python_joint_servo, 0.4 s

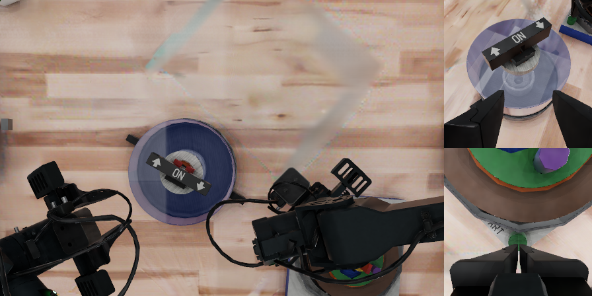R joints 16 106 72 -55 0 60, -92 -142 62, 0 0 -100, -72 69 0, 0. L joints -35 74 59 -46 -39 -49, -82 149 197, 31 -64 -70, -90 -43 0, 38. Camera 4 6 856, 0 0 -100, 1 -100 0
right.servo_j([0.281, 1.853, 1.250, -0.964, 0.007, 1.050])
right.gripper.move(0.000)
left.servo_j([-0.611, 1.298, 1.035, -0.800, -0.685, -0.860])
left.gripper.move(0.038)

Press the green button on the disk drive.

right.servo_j([0.277, 1.867, 1.228, -0.925, 0.003, 1.044])
left.gripper.move(0.039)
